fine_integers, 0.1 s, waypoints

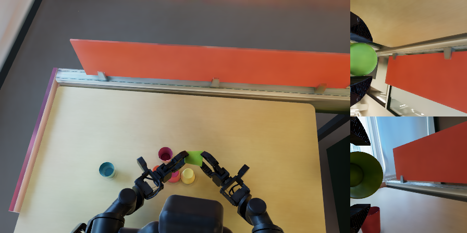R 399 -65 211, 70 71 -12, -18 0 -98, 95. L 395 7 211, 68 -72 -13, 18 -1 98, 58. Camera 16 43 1495, 41 2 -91, 7 -100 1
39945,-6504,21083,-15446,7528,-4860,9478,39544,698,21094,15643,7363,4738,5806

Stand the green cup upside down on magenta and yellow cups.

39647,-8386,21044,-15463,7527,-4865,9440,38513,2046,21116,16849,6522,5303,4538
